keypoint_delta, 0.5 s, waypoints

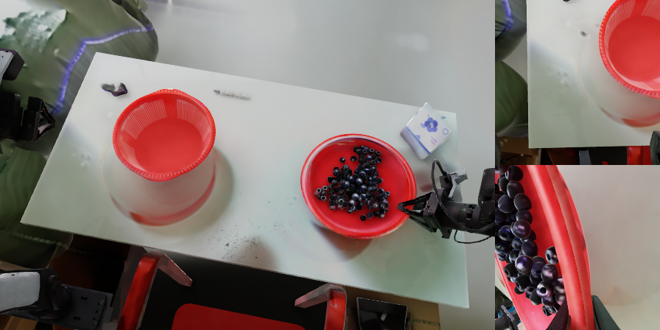R 374 797 274, -64 67 38, 59 74 -32, 12. L -374 553 347, 10 89 44, 98 -2 -17, 98. Camera 857, 2 90 43, 100 -2 0

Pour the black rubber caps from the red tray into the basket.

R429442535496484512477469520 L500500500
